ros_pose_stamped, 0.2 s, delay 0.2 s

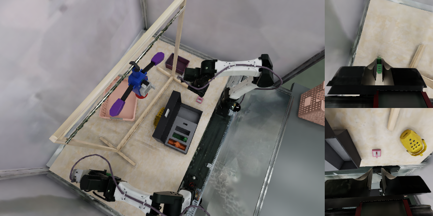R 174 -236 112, 1 -2 -100, 0 -100 2, 30. L 487 442 86, 73 21 -65, 27 -96 0, 14. Camera 206 209 1007, 14 -27 -95, -89 -46 0
right_pose: {position: {x: 0.1737, y: -0.2357, z: 0.1118}, orientation: {x: 1.000, y: -0.001, z: 0.005, w: 0.009}}
right_gripper: {position: 0.0297}
left_pose: {position: {x: 0.4869, y: 0.4422, z: 0.0864}, orientation: {x: -0.900, y: -0.124, z: -0.414, w: 0.058}}
left_gripper: {position: 0.0140}

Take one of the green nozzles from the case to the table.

right_pose: {position: {x: 0.1738, y: -0.2357, z: 0.1119}, orientation: {x: 1.000, y: -0.001, z: 0.006, w: 0.009}}
right_gripper: {position: 0.0298}
left_pose: {position: {x: 0.4937, y: 0.4467, z: 0.0874}, orientation: {x: -0.894, y: -0.127, z: -0.425, w: 0.061}}
left_gripper: {position: 0.0000}
